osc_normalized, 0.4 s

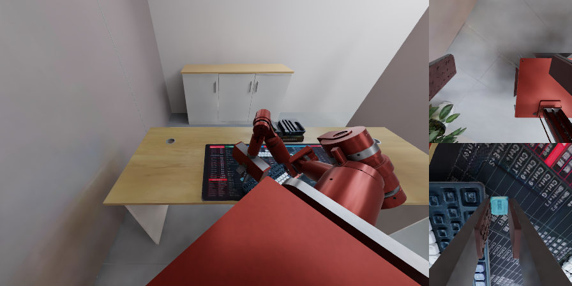R 328 -412 58, 10 -1 -99, 99 -8 11, 15. L 445 412 78, -2 0 -100, 0 -100 0, 94. Base. Head -40 40. Camera 93 -36 631, 59 -49 -64, -65 -76 0

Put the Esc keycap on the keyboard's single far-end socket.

[0.001, 0.002, 0.000, 0.000, 0.000, 0.000, 1.00, 0.000, 0.000, 0.000, 0.000, 0.000, 0.000, -1.00, -0.062, 0.002, 0.000, 0.000, 0.000]
